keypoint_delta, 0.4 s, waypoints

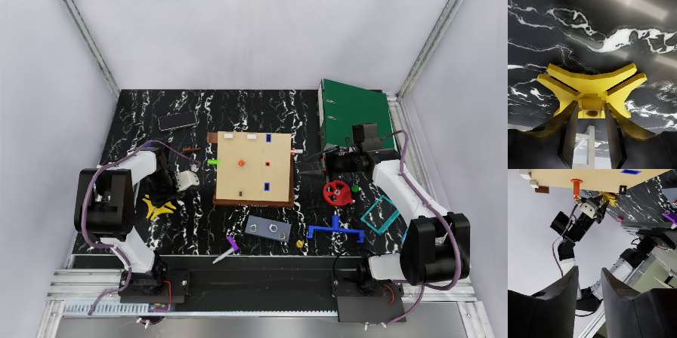R 128 758 454, -79 56 27, 17 62 -77, 24. L -320 944 439, 0 100 0, 36 0 -93, 29. Camera 968, -1 86 51, 100 1 0

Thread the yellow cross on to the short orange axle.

R500500500501503496499498503 L500470499489500527510500472
